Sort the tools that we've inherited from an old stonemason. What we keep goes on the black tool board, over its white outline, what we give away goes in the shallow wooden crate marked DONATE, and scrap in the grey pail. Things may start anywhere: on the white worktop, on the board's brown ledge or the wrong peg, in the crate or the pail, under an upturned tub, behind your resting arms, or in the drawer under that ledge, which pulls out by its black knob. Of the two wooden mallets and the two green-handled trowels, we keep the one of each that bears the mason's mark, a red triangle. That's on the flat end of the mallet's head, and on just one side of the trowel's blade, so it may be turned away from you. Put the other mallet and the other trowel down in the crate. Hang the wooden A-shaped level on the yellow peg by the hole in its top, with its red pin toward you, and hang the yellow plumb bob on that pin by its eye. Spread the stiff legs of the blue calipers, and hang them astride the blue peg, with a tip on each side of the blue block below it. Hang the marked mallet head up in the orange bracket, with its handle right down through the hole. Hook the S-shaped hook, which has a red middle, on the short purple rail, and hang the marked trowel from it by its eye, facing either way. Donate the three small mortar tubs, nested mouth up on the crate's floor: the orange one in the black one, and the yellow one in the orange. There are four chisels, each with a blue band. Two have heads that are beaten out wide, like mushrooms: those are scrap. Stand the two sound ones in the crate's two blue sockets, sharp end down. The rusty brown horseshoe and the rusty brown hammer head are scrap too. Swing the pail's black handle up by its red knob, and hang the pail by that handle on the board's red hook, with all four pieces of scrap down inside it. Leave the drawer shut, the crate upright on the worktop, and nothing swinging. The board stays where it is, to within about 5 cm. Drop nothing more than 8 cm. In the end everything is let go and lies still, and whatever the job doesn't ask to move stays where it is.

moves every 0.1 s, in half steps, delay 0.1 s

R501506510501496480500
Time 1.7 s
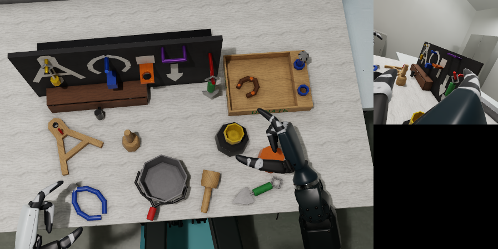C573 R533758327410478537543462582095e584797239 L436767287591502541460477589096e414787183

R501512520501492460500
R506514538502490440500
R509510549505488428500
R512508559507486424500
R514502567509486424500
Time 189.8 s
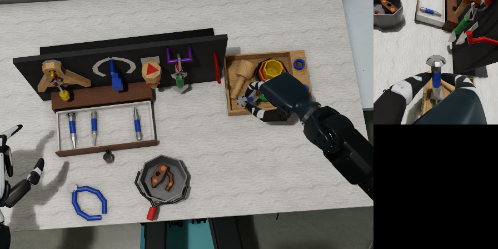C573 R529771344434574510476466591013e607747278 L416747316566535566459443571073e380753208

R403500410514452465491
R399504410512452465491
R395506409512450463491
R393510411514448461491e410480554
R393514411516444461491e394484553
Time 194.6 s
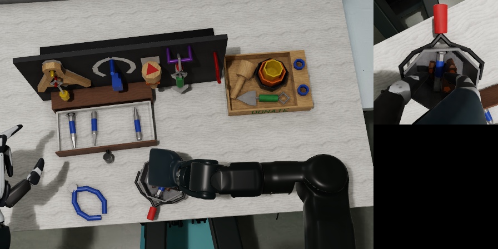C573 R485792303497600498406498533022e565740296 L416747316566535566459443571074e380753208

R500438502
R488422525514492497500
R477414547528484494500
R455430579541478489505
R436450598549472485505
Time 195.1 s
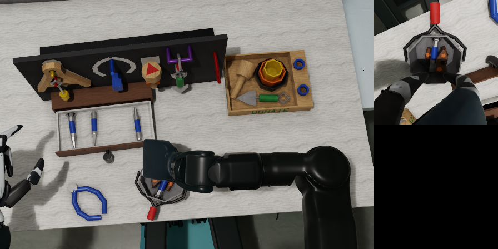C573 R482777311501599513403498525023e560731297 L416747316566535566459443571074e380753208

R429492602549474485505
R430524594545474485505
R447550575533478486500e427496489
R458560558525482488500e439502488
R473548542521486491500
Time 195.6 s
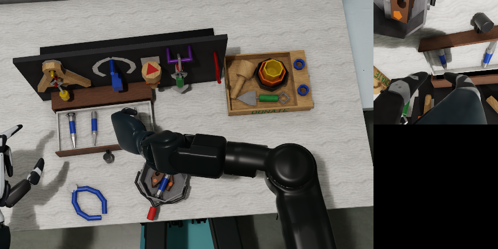C573 R469782334505588547400503506024e545725297 L416747316566535566459443571074e380753208

R482540529516490493500
R491528509508494497500
R498518498e490498497
R498506498e496492500
hold
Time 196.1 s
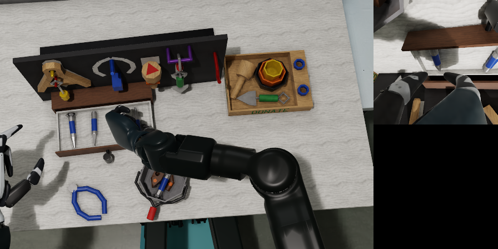C573 R467788338506584553400506502024e540727295 L416747316566535566459443571074e380753208

hold
hold
hold
R502516504
R501532508
R503540508
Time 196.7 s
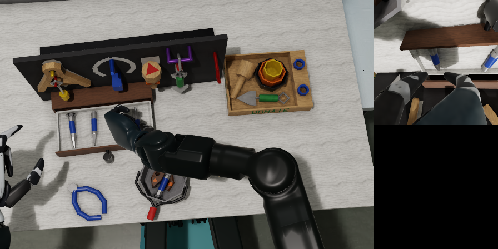C573 R466789339505584554400505501024e539727295 L416747316566535566459443571074e380753208

R504542504
R502536504e486506495
R502532504e486500495
R504524506
R499518508
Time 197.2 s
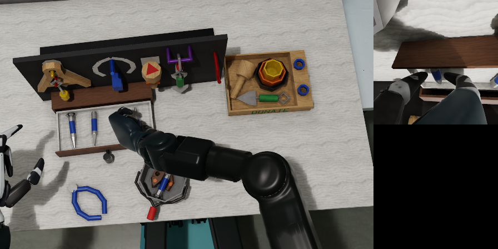C573 R467796340506584553400506501025e537730294 L416747316566535566459443571074e380753208

R504520506498500500487
R506520504498500498487
R506514502500500498479
R504510500500500500486
R502508498500500500491e494492500
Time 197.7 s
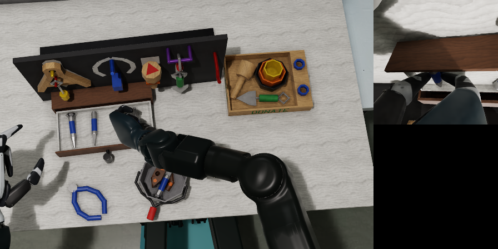C573 R467798342505584554400505501014e536731294 L416747316566535566459443571074e380753208

R504508498498500498491e494492500
R504506498500500496491
R502506496
R502506496
R502506496
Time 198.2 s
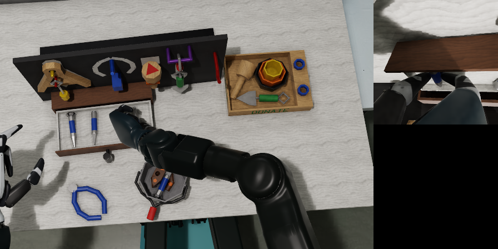C573 R467798342505584554400505502013e536730294 L416747316566535566459443571074e380753208

R502506496
R502506498
R502504498
R502504496
R502504498
R502504498
R502504498
R502504498
R502504498
R502504498
R502490496
R502476496
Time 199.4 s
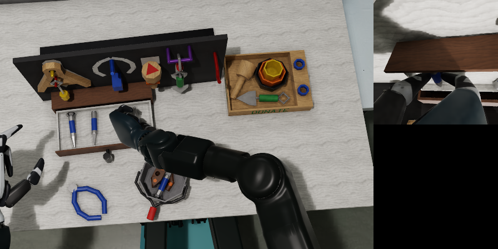C573 R467798342505584554400505502013e536729294 L416747316566535566459443571074e380753208

R502460500
R498442508
R516428499497514516491
R533422484490528529491
R564426474481540541491e615472521
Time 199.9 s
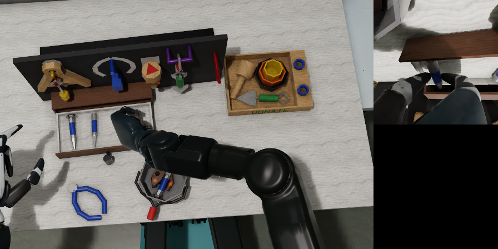C573 R471790338504587548401499510013e544726296 L416747316566535566459443571074e380753208

R586432471477546545491e635492515
R609434493479554547491
R620440506477556549491
R629450514475556549491
R635452524475556547491e649594457
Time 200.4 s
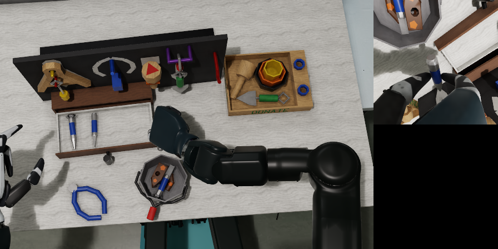C573 R488779330486594531416472546013e569728297 L416747316566535566459443571074e380753208

R640460537475558547491e632628440
R644480537471560548491
R648500541469560546491
R643494551471558546491e561604428
R638496561471558548491
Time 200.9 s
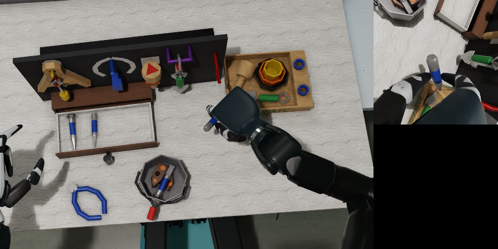C573 R517769337460589522458462582013e594751285 L416747316566535566459443571074e380753208

R634502567469558548491
R629504576471558546491
R623500584471556546491
R609506589471554548491
R602504595473554548491e451512519
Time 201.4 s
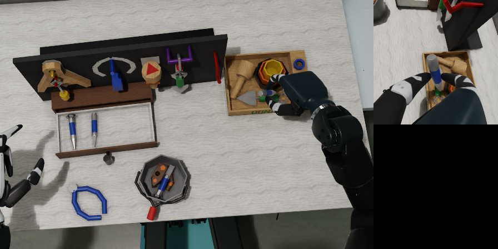C573 R550769356436573526517481597013e596764277 L416747316566535566459443571074e380753208

R588508602473554548491
R572508605475552549491
R554500602479546543491
R540494593484540539491
R522500564490524525491
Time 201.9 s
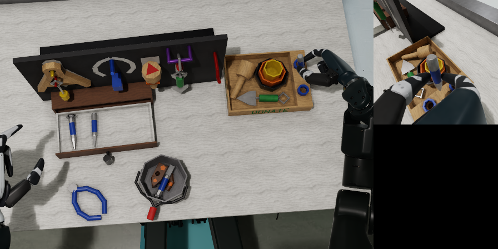C573 R568776376427557539554512583013e586762283 L416747316566535566459443571074e380753208

R510504539497512516491
R503498520499506508491
R503492510e485492509
R503482508e488494507
R498482508
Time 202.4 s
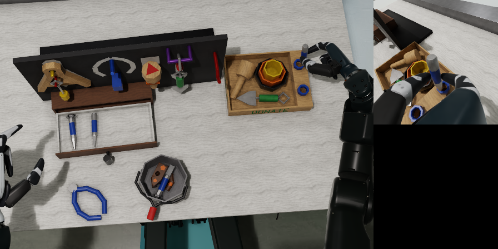C573 R570779382426552543559520578013e583756287 L416747316566535566459443571074e380753208

R498484506
R502486504
R504490504
R504494502
R502496502
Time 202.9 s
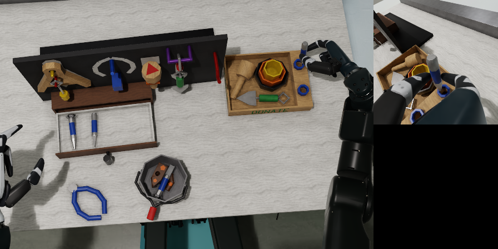C573 R570777383426551543559520578013e582755288 L416747316566535566459443571074e380753208

hold
hold
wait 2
R502504498505504508491
R504508498511508515491
R504518494513510519491
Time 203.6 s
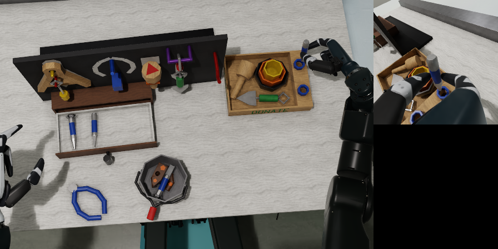C573 R570776383425547546560519578013e582756287 L416747316566535566459443571074e380753208

R502526492511510519491
R501528492505506512491
R496528494e482518495
R496520498e482508501
R490512499
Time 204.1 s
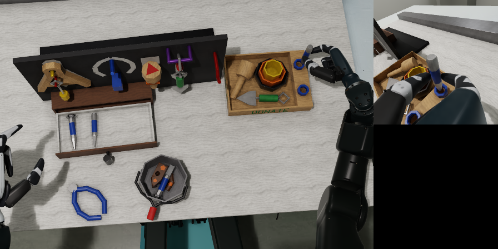C573 R572780382424537553563521575013e580764284 L416747316566535566459443571074e380753208

R490508499
R496508500
R498510500
R498512502
R500518502
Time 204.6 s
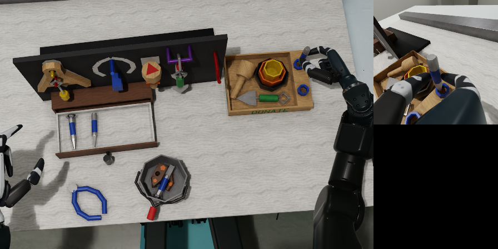C573 R571782382423537552562522576013e578764284 L416747316566535566459443571074e380753208

R500524500e488504501
R500516500e488504501
R492506499
R492500499
R496498500
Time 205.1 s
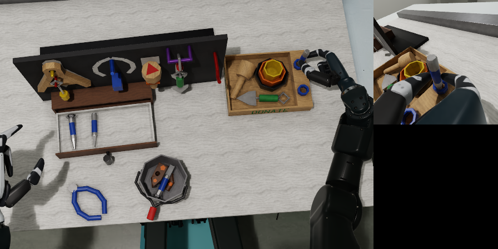C573 R571786382423537553562522575013e577764284 L416747316566535566459443571074e380753208

hold
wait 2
R500510500500500498491
R500520500500500496491
R500528500498500494491
R500530500496500494491
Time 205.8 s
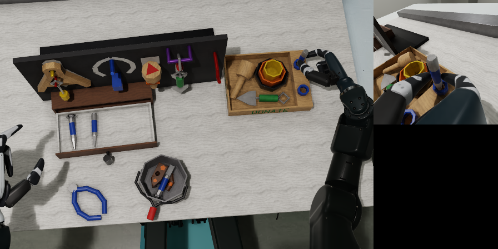C573 R570787382424537553562520576013e577765284 L416747316566535566459443571074e380753208

R500520500
R500510500
R502504500500500498514
R504502498500500498512
R506502498500500498521
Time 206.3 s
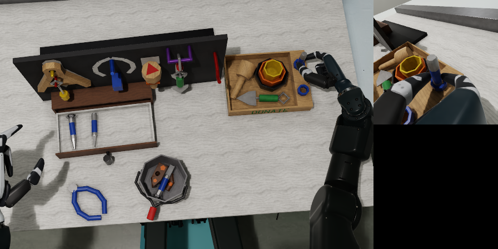C573 R571790383424539552563520575015e577765284 L416747316566535566459443571074e380753208

R510500499500500498516
R508502499498500500510
R506502498498500500505
R504502500
hold
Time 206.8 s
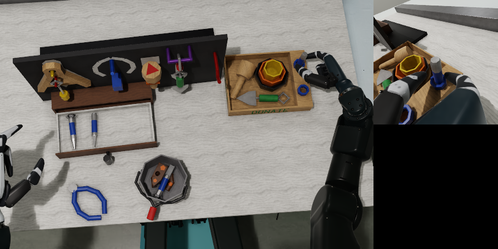C573 R571790382424539552562521575027e578764284 L416747316566535566459443571074e380753208

hold
hold
hold
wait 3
R504492496 L508508504503506518500
R510482493 L513516509504514534500
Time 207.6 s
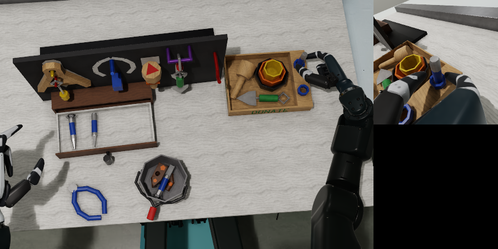C573 R571790382424540552562520576027e578764284 L416747316566536566461441571074e380752208

R519470489 L519524515503522550500
R525468486 L523528521504526562500
R527468484 L528528526504526566491
R527470486 L532526528504526566491
R519486491 L538524528506528565488
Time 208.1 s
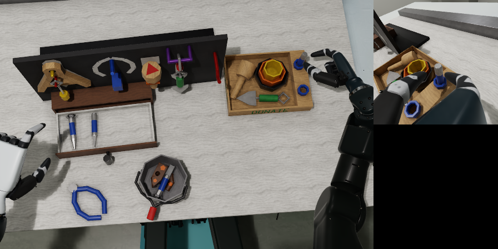C573 R575781380424539552562520576027e579765283 L423755319552564556508431572072e378746215

R510498495e488500503 L540526529506528565492
R502506496e482500505 L542530531506528565490
R492498499 L544530533506530565493
R486496501 L546534535506530565489e511464579
R494498502 L546536537508530563493e517460583
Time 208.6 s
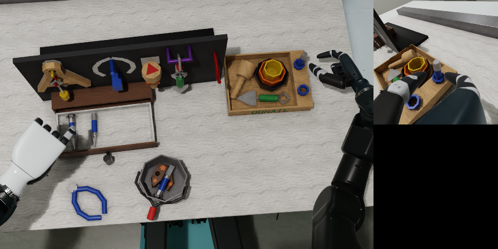C573 R577781379425540552563520575027e579765284 L433768325516585549565453559050e380741231

L544542537508530565500
L542546537506530566500
Re484498505 L538548534504528560500
Re482496507 L534546534505526554500
R494498500 L522538529503520544500
